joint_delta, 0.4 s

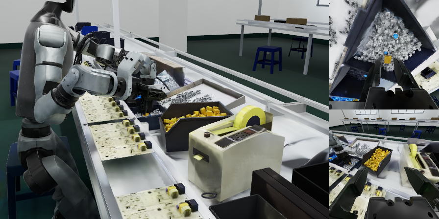R joints -7 -21 -58 -36 6 54 80, 238 -271 234, 87 40 -30, 41 -91 -4, 82. L joints -78 20 -57 46 -6 71 -62, 314 86 52, -9 -13 -99, -79 -60 15, 26. Camera 20 -1056 467, 29 90 -33, 95 -31 0

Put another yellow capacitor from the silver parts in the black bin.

L506496503504501495506474
